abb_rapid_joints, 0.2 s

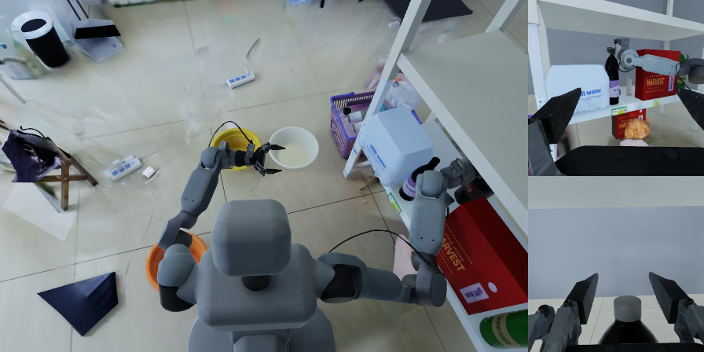R joints -64 31 52 83 43 -3 59, 384 -890 718, 19 -94 27, -98 -20 -2, 59. L joints 23 -75 0 -70 -41 7 79, 482 -111 591, -20 -96 21, -98 20 0, 101. Camera -187 -20 1618, 50 -1 -86, -4 -100 -1
T_ROB_R: MoveAbsJ [-64.5,31.0,51.7,83.4,43.4,-3.2,59.3], vmax, fine, tool0;
T_ROB_R: g_MoveTo 59.5;
T_ROB_L: MoveAbsJ [23.1,-74.7,-0.2,-70.4,-41.2,7.2,78.9], vmax, fine, tool0;
T_ROB_L: g_MoveTo 101.4;

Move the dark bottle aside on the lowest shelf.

T_ROB_R: MoveAbsJ [-65.2,32.0,51.4,82.8,44.3,-4.0,58.9], vmax, fine, tool0;
T_ROB_R: g_MoveTo 61.0;
